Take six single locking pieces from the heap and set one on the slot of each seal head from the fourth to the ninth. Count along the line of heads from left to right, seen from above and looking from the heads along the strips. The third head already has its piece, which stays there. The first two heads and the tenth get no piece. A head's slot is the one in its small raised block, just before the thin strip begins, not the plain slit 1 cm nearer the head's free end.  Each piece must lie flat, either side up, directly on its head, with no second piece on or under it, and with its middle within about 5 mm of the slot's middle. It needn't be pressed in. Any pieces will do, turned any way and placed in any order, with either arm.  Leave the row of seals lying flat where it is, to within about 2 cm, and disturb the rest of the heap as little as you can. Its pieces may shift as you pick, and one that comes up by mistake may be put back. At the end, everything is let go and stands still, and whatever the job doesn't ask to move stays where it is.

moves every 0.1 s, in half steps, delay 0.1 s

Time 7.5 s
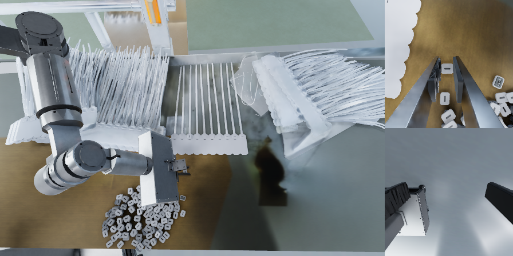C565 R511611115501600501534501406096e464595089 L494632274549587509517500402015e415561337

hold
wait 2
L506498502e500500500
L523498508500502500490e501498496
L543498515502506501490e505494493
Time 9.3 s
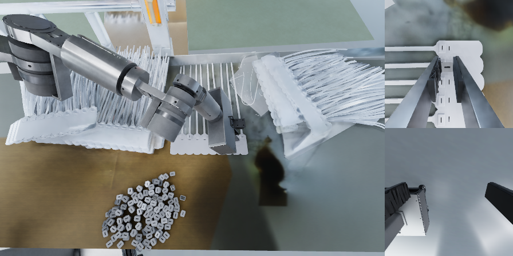C565 R511611115501600501534501406096e464595089 L536631304550586500500501400015e420554326

L504502506e501498498
L500498500
hold
hold
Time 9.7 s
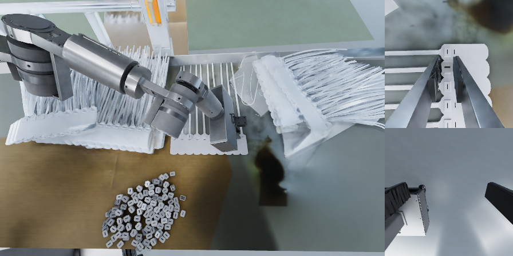C565 R511611115501600501534501406096e464595089 L536631304550586500500500400015e421554326

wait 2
L498504499
L498504499
L498504499
L498504499
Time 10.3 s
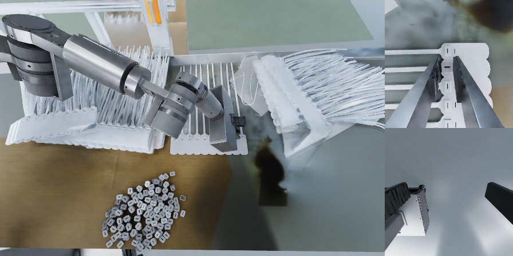C565 R511611115501600501534501406096e464595089 L536631304550586500500500400015e420554326

L498504499
L500504500
L500506500
L498506499
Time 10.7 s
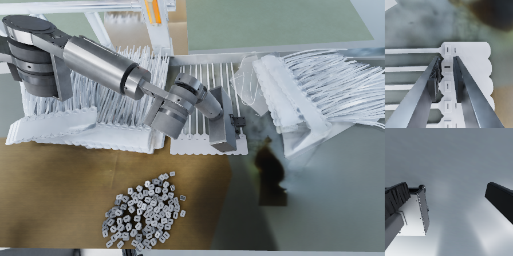C565 R511611115501600501534501406096e464595089 L536632305550586500500500400015e420555326

L498504499
L500504500
L500506500
L500506500
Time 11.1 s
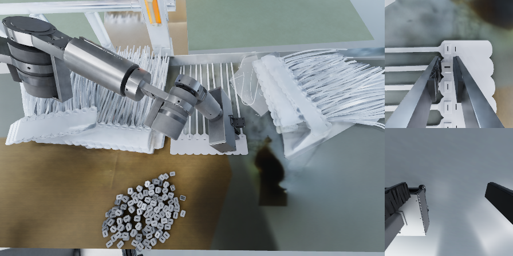C565 R511611115501600501534501406096e464595089 L536633305550586500500500400015e420555325

hold
hold
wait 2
L498500499500500500514
L498502499500500500507
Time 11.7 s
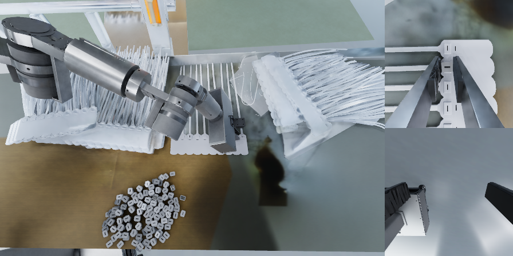C565 R511611115501600501534501406096e464595089 L536633304551586500500500400019e420555325

L500490500
L500476500
L502482501
L502494501
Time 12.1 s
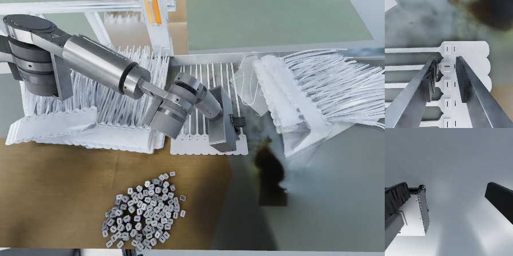C565 R511611115501600501534501406096e464595089 L536631304550586500500501400022e420555327

hold
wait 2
L497498497e501500504
L493492485e499500508
L487488470e499500510
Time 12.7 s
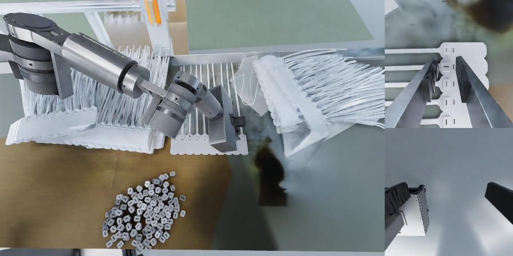C565 R511611115501600501534501406096e464595089 L535630303550586500500500400021e420554328

L477486458500498500500e499502515
L465486449500496500500e497502520
L451490442500494500500e496502524
L437496439503494499500e495504526
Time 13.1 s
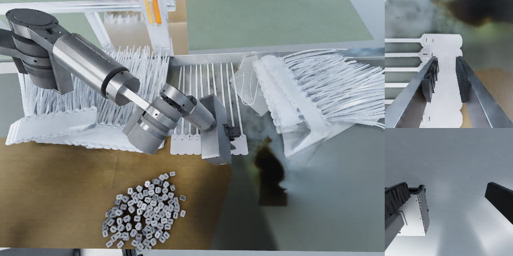C565 R511611115501600501534501406096e464595089 L527627291550586502504500400021e420555332

L425502442503496499500e495504526
L412508448502496501500e494504528
L404512453502494501500e493504525
L401516461500494500500e493504525
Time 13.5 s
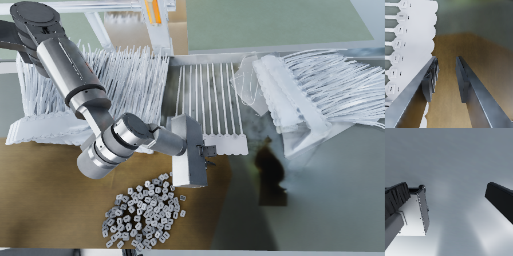C565 R511611115501600501534501406096e464595089 L511628280550586505508501400021e419555337

L404516470498496499500e493502525
L412516479498496499500e495502521
L422514485499496502500e495502513
L442510490499496502500e497502509
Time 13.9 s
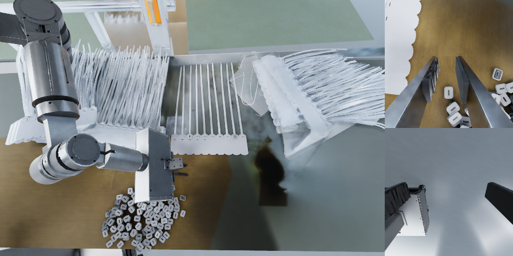C565 R511611115501600501534501406096e464595089 L488631274550587506512500401021e417556342

L468506495e498502506
L488502498e499500502
hold
hold
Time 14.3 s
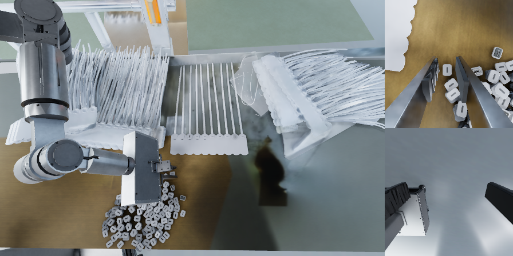C565 R511611115501600501534501406096e464595089 L484632273550587507513500401021e417556343

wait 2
L500502500
L500504500
L500504500
L497506501
L497504501
L500504500
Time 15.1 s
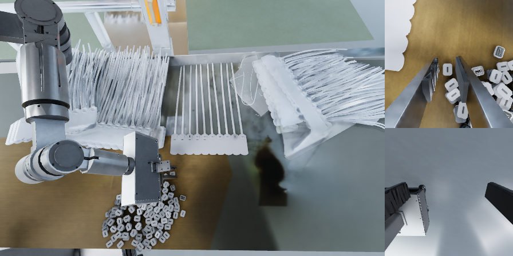C565 R511611115501600501534501406096e464595089 L484633273550587507513500401021e417557343

L500504500
L500506500
L500506500
L500504500
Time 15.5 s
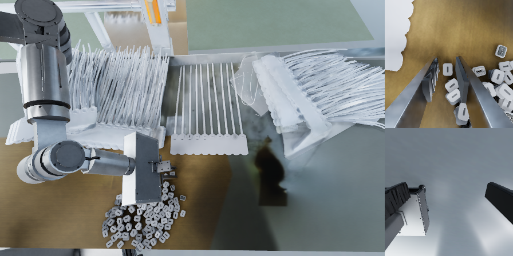C565 R511611115501600501534501406096e464595089 L484634273550587507513500401021e416557343

L500506500
L500504500
hold
hold
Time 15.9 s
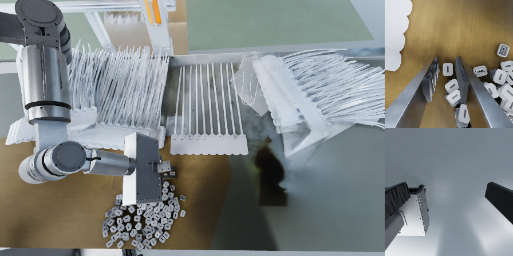C565 R511611115501600501534501406096e464595089 L484634273550587507513500401021e416557343

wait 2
L500500500500500500479
L500500500500500500479
L500500500500500500490
L500500500500500500490
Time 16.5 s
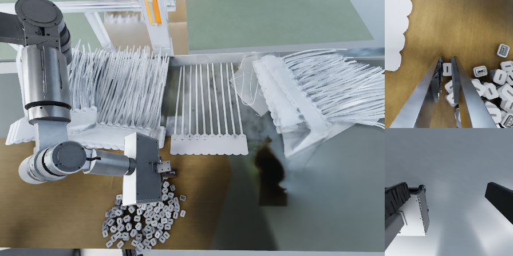C565 R511611115501600501534501406096e464595089 L484634273550587507513500401011e416557343

L500500500500500500490
L500488500
L500476500
L501484498
L500496500
hold
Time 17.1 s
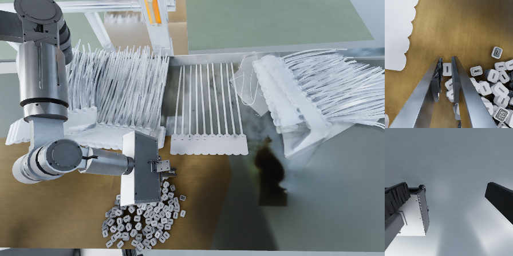C565 R511611115501600501534501406096e464595089 L484631273550587507513500401011e417556343

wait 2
L508500501e501500498
L531498509e502500494
L557498518e503498492
L577498529502500501490e505496487
